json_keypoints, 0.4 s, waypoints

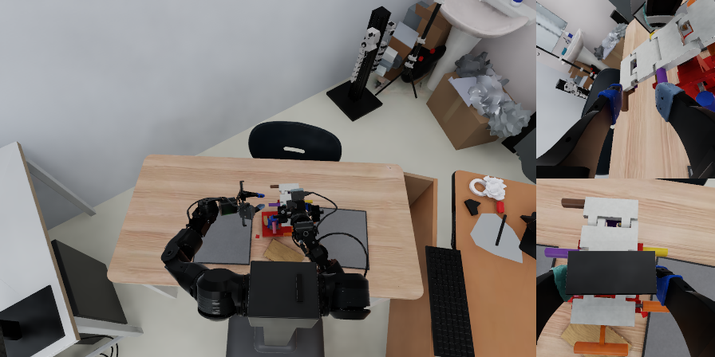R 332 -53 215, 72 7 -69, 11 -99 2, 64. L 352 67 212, 30 -92 -26, -71 -3 -70, 30. Camera -111 17 1246, 47 2 -88, 2 -100 -2
{"right": {"points": [246.2, -61.1, 298.7, 327.6, -11.3, 214.7, 336.7, -94.6, 216.1]}, "left": {"points": [316.6, 177.5, 243.1, 334.7, 66.3, 194.9, 369.9, 68.0, 229.8]}}

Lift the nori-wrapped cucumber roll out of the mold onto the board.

{"right": {"points": [166.7, -167.7, 249.9, 231.4, -107.8, 165.7, 252.8, -145.7, 166.4]}, "left": {"points": [316.8, 177.4, 243.1, 334.6, 66.3, 194.5, 370.2, 67.9, 229.8]}}
